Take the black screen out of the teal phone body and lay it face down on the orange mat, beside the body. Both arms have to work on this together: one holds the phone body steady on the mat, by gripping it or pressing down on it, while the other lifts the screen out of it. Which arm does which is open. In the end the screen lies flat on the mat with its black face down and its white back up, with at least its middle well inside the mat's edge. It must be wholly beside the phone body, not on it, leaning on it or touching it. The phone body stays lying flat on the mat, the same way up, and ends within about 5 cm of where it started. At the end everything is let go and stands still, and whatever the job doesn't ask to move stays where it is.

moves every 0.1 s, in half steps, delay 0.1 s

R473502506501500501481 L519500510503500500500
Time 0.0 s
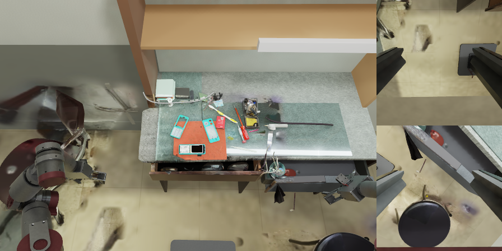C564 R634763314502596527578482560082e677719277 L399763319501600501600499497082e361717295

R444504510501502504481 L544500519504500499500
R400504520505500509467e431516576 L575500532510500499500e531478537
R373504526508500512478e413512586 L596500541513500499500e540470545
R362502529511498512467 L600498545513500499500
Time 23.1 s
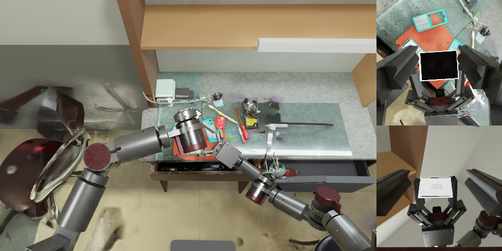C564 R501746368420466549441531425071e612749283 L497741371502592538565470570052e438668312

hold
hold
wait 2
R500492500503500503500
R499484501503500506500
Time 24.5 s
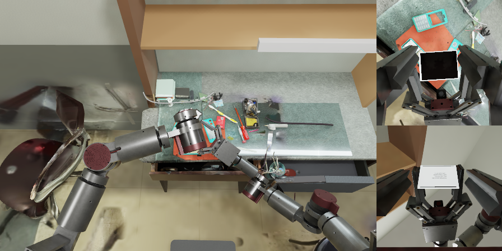C564 R500740368421461548440530426071e605749280 L497741371502592538565470570052e438668312

hold
R500500500500498500476
R500500500500498500476
R499500501500500500484
hold
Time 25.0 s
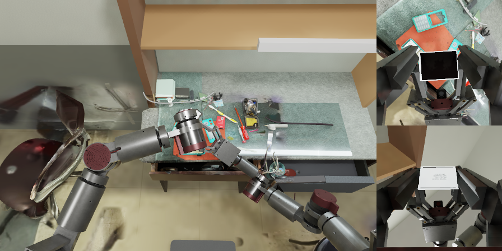C564 R500741368421461547441531426052e605749280 L497741371502592538565470570052e438668312

hold
hold
R500500500500500500505
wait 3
R500500500500500500514
R500500500500500500509
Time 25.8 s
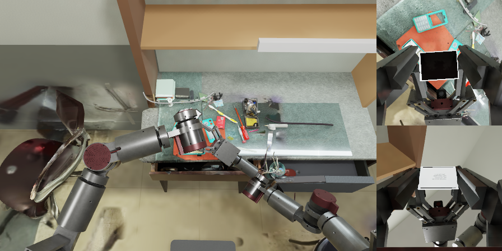C564 R500741368421461547441530426053e605749280 L497741371502592538565470570052e438668312

R500500500500500500506
hold
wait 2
R499496499
R497492497
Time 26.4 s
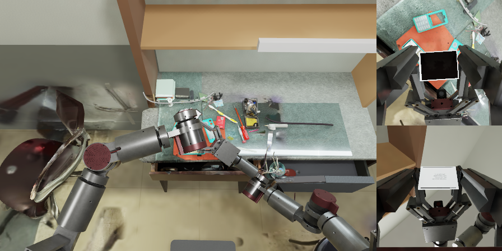C564 R500741368421461547441530426061e605749280 L497741371502592538565470570052e438668312

R500496500
hold
hold
hold
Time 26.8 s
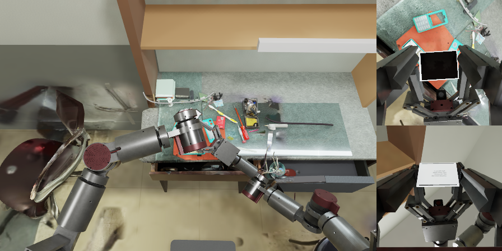C564 R499739368421461547441530425061e605749280 L497741371502592538565470570052e438668312

hold
R500500500500500500486
R499498499500500500486
R500500500500500500491
R501502501500500500495
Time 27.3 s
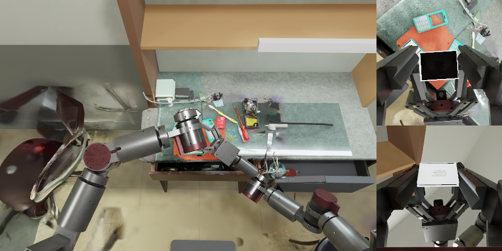C564 R499739368421461547440530425052e606749280 L496741371501592538565470570052e438668312

R500498500500500500495
R499500499500500500495
R500502500500500500506
hold
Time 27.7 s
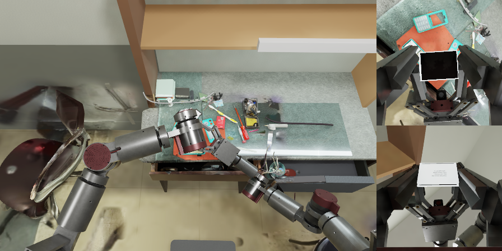C564 R499739368421461547441530425052e606749280 L497741371502592538565470570052e438668312

hold
hold
L500500500500500500518
L500500500500500500518
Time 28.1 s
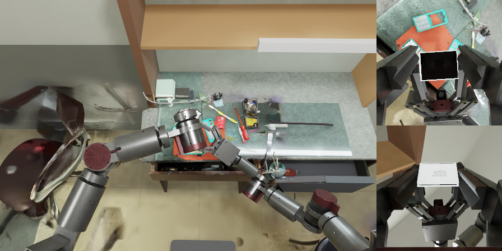C564 R500739368421461547441530426052e606749280 L497741371502592538565470570054e438668312

L500500500500500500513
hold
hold
hold
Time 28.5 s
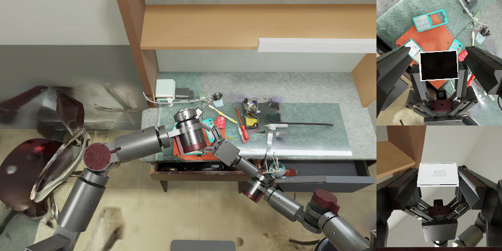C564 R500740368421461547441530426052e606749280 L497741371502592538565470570068e438668312

hold
R503508503505504493500 L499488493
R504518504511508485500 L498476486
R505532509520512471500 L490464474
R505542514528516459500 L482458462
R506546519538520447500 L475460458
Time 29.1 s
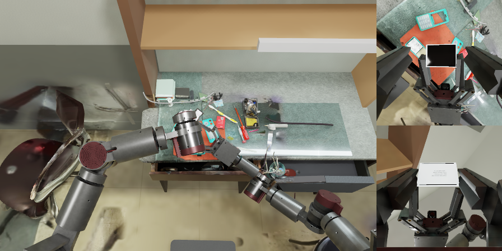C564 R499744369419468549442548435052e609750280 L496736367502592538564470570068e435665312

R505546520546520440500 L471468453
R506546522549516438500e546492521 L471478459
R503544521549512438500e541488525 L474484465
R503542521549510438500 L479492473
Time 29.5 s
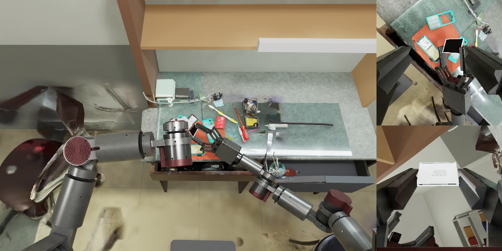C564 R500754373415488552467588466052e617750282 L491731357502592538565470570068e428660314

R500540521552508435500 L485494484
R500542521550504433500e517482528 L493498493
R500540521550502433500
R500538521550498433500
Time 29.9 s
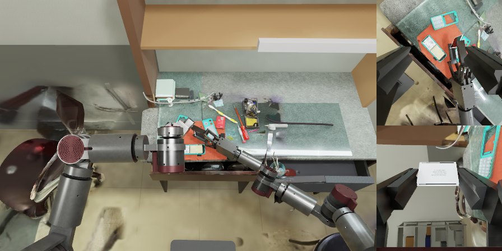C564 R500763377417509555514599505052e621747286 L488730354502592538565470570068e425659314

R498538518549496432500
R497536521548492430500
R496536520545490430500
R497532521544486429500
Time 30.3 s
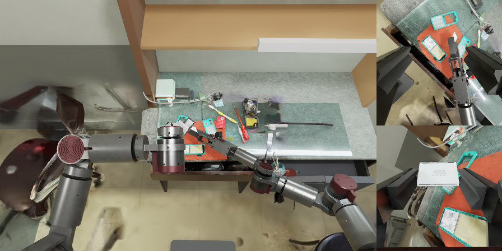C564 R500773381425530559559571539052e620740294 L488730354502592538565470570068e425659314

R492536515538484431500
R492538512529486436500
R492540512525488438500
R490540507514492453500
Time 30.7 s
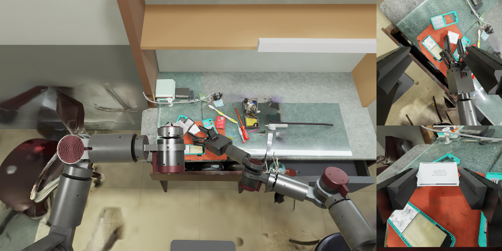C564 R500782385439549562577519560052e611735299 L488730354502592538565470570068e425659314

R489538502506496465500
R493534498500500482500
R490528495
R496524498e480522472
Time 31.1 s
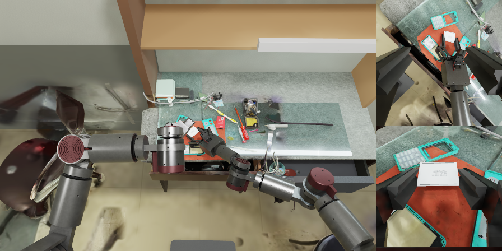C564 R499789386449559563578500563052e599733298 L488730354502592538565470570068e425659314

R499520499e483524469
R497518494
R499512496
R499504499
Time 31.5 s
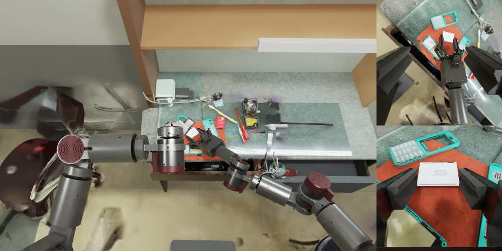C564 R499793386450559563578500562052e596735294 L488730354502592538565470570068e425659314

Re496508490
Re496508490
R500504497
hold
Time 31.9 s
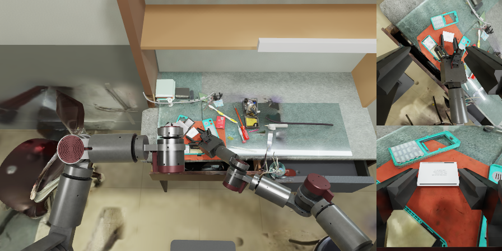C564 R499793386449559563578500563052e595736293 L488730354502592538565470570068e425659314

hold
hold
R500500500501500499514
R500500500500500500512
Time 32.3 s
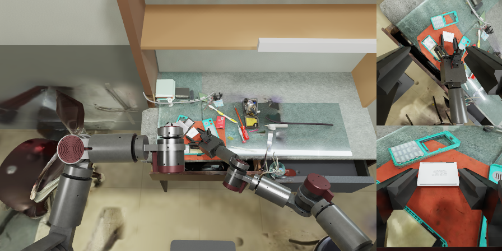C564 R499793386449558563578500562054e595736293 L488730354502592538565470570068e425659314

R500500500500500500509
hold
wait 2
R501484499
R503470497
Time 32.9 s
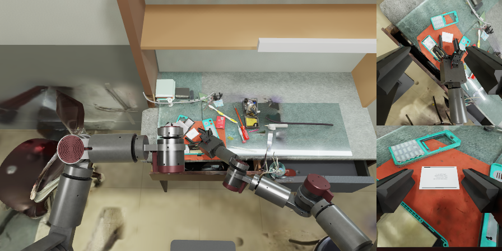C564 R499793386450559563578500563063e596736293 L488730354502592538565470570068e425659314

R509442489
R519420483e529504506
R527424482e530508503
R525442477
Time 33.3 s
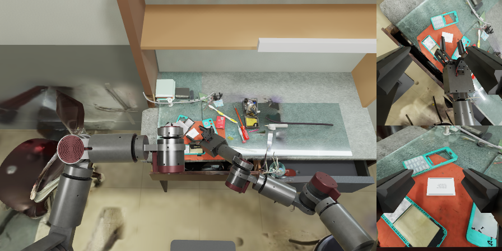C564 R500782383449559563578499563063e599736294 L488730354502592538565470570068e425659314

R516470488
R507492499
hold
hold
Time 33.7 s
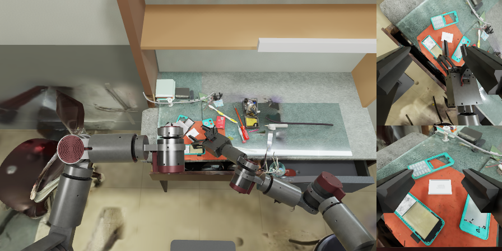C564 R503774380449559563578499563063e602737295 L488730354502592538565470570068e425659314

hold
hold
hold
hold
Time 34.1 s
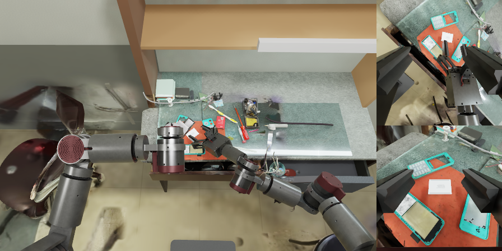C564 R503774380449559563578499563063e602737295 L488730354502592538565470570068e425659314

hold
hold
hold
hold
